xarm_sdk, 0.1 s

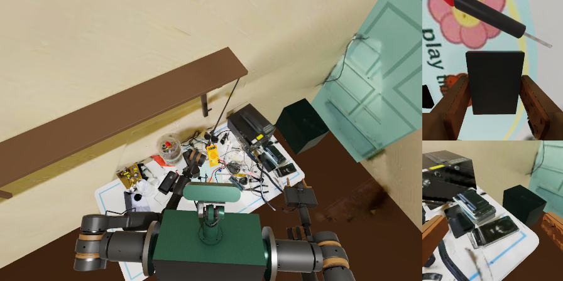R 353 -431 176, 94 -1 -35, -1 -100 0, 72. L 435 133 17, 1 1 -100, 87 50 1, 33. Camera 11 -9 1367, 42 3 -91, 5 -100 -1
right.set_servo_cartesian([353.4, -431.0, 176.2, -179.6, -69.3, -1.2])
right.set_gripper_position(849)
left.set_servo_cartesian([434.6, 132.9, 16.5, 179.5, -0.1, 119.8])
left.set_gripper_position(388)

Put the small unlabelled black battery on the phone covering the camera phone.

right.set_servo_cartesian([353.4, -431.0, 176.2, -179.5, -69.4, -1.2])
right.set_gripper_position(839)
left.set_servo_cartesian([435.3, 131.4, 55.8, 179.5, 0.2, 119.7])
left.set_gripper_position(279)
